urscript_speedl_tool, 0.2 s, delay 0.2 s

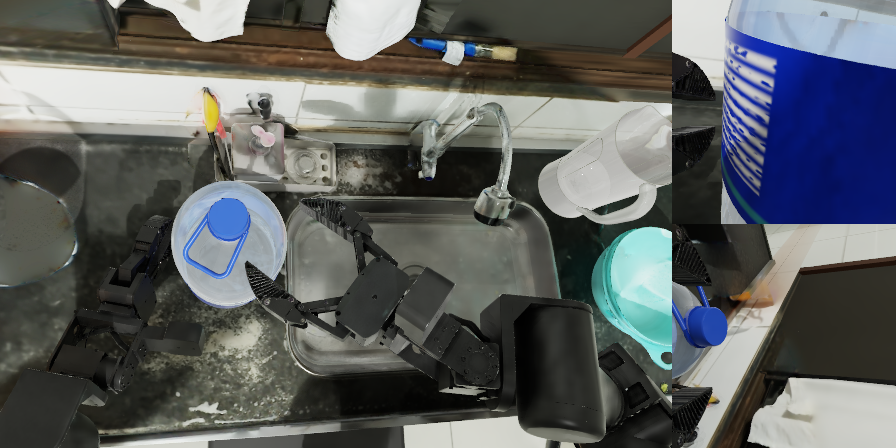R 32 521 125, -77 26 59, 61 -1 80, 87. L -132 792 191, 24 39 89, 9 90 -43, 23. Camera 865, 18 95 26, 98 -19 0

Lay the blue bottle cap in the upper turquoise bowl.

speedl(in_tool([0.000, 0.000, 0.000, 0.00, 0.00, 0.00]), a=5) # right
rq_move(43) # right
speedl(in_tool([-0.009, -0.012, -0.062, -0.27, 0.17, -0.60]), a=5) # left
rq_move(134) # left
